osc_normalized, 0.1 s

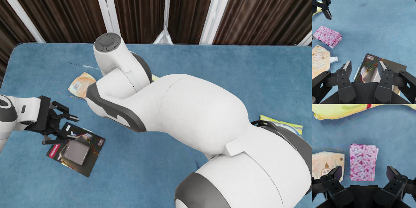R 579 121 69, 0 -1 -100, -39 -92 1, 85. L 424 271 133, 2 -60 -80, -100 -3 0, 52. Camera 232 -8 874, 36 1 -93, 4 -100 1

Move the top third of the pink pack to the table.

[0.006, 0.004, -0.034, 0.000, 0.000, 0.000, -0.86, 0.000, 0.000, 0.000, 0.000, 0.000, 0.000, -0.21]
